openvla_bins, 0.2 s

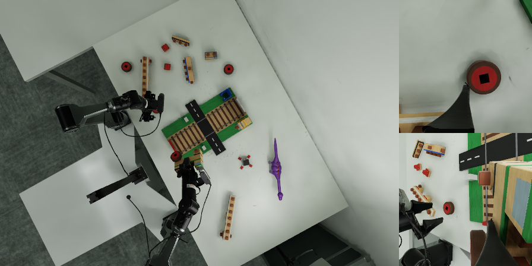R -49 132 1138, -4 -69 72, 38 65 65, 31. L -228 -119 1255, 19 8 98, -6 100 -7, 75. Camera 1331, 0 -4 -100

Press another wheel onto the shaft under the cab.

128 128 128 128 128 128 0 127 127 132 130 126 127 195
